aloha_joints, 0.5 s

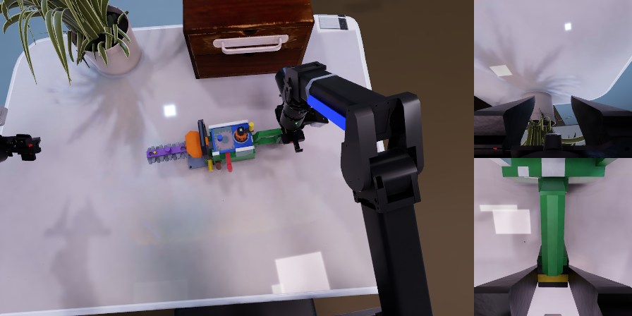R joints 6 149 116 -51 2 96, 480 -214 55, -2 -1 -100, 100 1 -2, 34. L joints 24 130 90 -11 24 28, 519 449 181, 60 -7 -80, 19 98 5, 52. Camera 206 -40 759, 30 -3 -95, -16 -99 -2
[0.421, 2.271, 1.566, -0.197, 0.411, 0.488, 0.57, 0.096, 2.605, 2.024, -0.882, 0.030, 1.672, 0.38]

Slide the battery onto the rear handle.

[0.421, 2.271, 1.566, -0.197, 0.411, 0.488, 0.38, 0.097, 2.604, 2.020, -0.880, 0.033, 1.673, 0.55]
